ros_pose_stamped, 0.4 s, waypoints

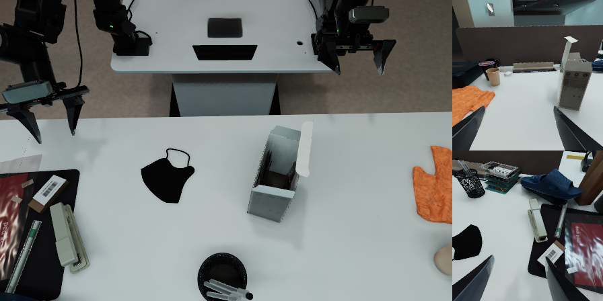R 392 -352 150, 84 26 -47, 30 -96 1, 64. L 251 295 180, 100 -3 0, -3 -100 -3, 88. Camera 729 -4 707, -47 0 -88, 1 100 0
right_pose: {position: {x: 0.3924, y: -0.3521, z: 0.1502}, orientation: {x: -0.848, y: -0.130, z: -0.508, w: 0.074}}
right_gripper: {position: 0.0637}
left_pose: {position: {x: 0.2511, y: 0.2949, z: 0.1801}, orientation: {x: -0.708, y: 0.018, z: -0.706, w: 0.000}}
left_gripper: {position: 0.0878}

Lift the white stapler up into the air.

right_pose: {position: {x: 0.4954, y: -0.3783, z: 0.0776}, orientation: {x: -0.903, y: -0.212, z: -0.363, w: 0.089}}
right_gripper: {position: 0.0639}
